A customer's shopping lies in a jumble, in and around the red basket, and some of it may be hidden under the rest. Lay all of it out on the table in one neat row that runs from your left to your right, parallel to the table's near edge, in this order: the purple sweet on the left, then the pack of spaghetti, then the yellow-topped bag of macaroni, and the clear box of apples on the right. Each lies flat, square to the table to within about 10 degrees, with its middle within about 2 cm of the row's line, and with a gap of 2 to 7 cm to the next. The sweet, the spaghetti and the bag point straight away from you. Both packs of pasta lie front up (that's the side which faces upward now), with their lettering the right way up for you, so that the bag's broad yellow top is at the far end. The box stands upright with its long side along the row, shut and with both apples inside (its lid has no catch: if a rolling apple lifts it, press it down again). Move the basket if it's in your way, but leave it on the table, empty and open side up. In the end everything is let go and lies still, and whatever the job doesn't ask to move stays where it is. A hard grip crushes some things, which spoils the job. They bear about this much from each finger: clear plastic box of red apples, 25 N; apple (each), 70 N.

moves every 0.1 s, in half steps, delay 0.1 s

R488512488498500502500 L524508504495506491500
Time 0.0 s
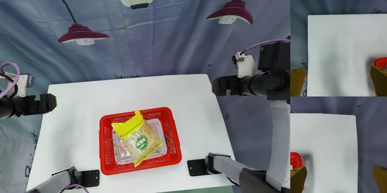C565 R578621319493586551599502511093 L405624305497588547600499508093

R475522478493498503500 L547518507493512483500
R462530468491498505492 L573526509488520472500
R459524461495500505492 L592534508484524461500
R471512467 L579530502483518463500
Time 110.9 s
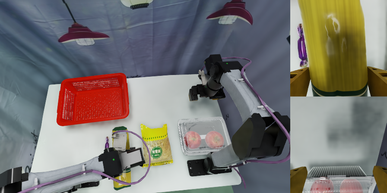C565 R571669326500600502600500505092 L472686267493595531600506506076

L523524550512498490490
L526520544509500491490
L523518538509502493490
L519518533509502495490
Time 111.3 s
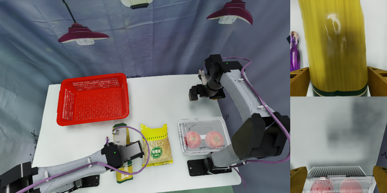C565 R571669326500600502600500505092 L473691272494595532600503509076

L518518525509502495490
L519516521507502497490
L517516519507502497490
L517514519507500495490
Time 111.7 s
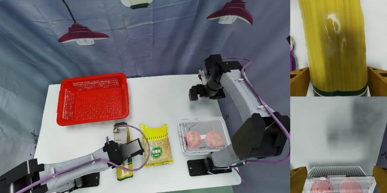C565 R571669326500600502600500505092 L473694274494595532600504508076

L515516519507500495490
L516516517507500497490
L516512517507500497490
L516506515507500497490
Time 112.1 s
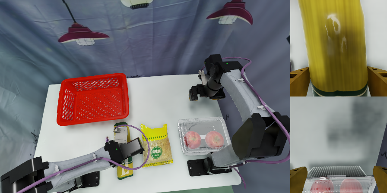C565 R571669326500600502600500505092 L473696275494595532600504508076

L516502515507500495490
L512502512507500497490
L512502512507500497490
L512502512507500497490
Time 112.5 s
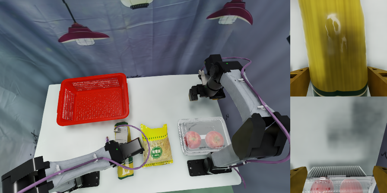C565 R571669326500600502600500505092 L473697275495594532600503508076

L510502512
L507502509
L507502509
L507500509
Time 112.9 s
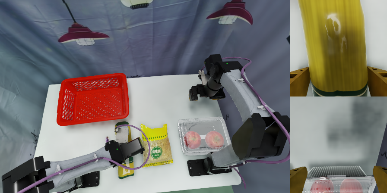C565 R571669326500600502600500505092 L474697275496594533600502507076

L505500507
L505500507
L501500504
hold
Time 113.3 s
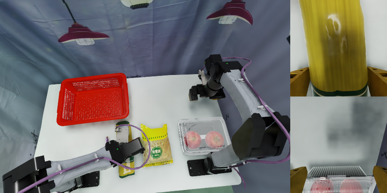C565 R571669326500600502600500505092 L475697276496594535600501507076

hold
hold
L500500500500498502517
L500500500500498502517
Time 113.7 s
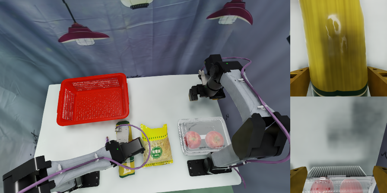C565 R571669326500600502600500505092 L475697276496594535600501507077

L498500500500500502515
L499498492
L498498488492500499500
L500498488492500499500
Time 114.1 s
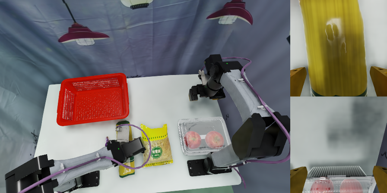C565 R571669326500600502600500505092 L475697278495592538600502508092

L502472490494500497500
L500446490494500499500
L489416492
L473396492
L432398492493496503500
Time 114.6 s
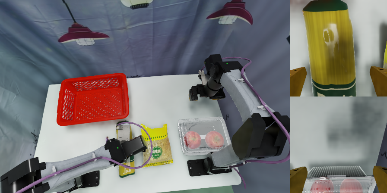C565 R571669326500600502600500505092 L477689279498592538600499508092

L396406494491492507500
L369420494490490511500
L366424492490494513500
L370428490488496512500
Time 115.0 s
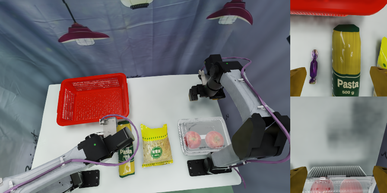C565 R571669326500600502600500505092 L465673282498592539598495518092

L372428491488498512500
L376430489488500510500
L378432488489504508500
L403446483489508508500
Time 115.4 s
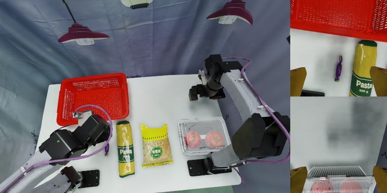C565 R571669326500600502600500505092 L444660285492592538596497529092

L428458481487512506500
L465480478487516504500
L487494480490516502500
L501500482492516501500
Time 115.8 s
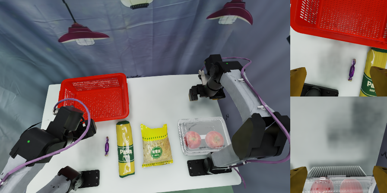C565 R571669326500600502600500505092 L432653286488592536595500532092

L504500484494512499500
L504498486496510497500
L504498488496510497500
L503496490498508498500
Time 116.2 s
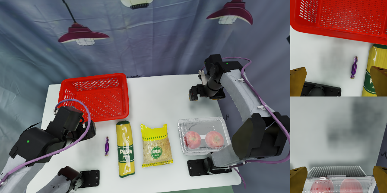C565 R571669326500600502600500505092 L432653284489593534596502528092

L501498494
hold
hold
hold
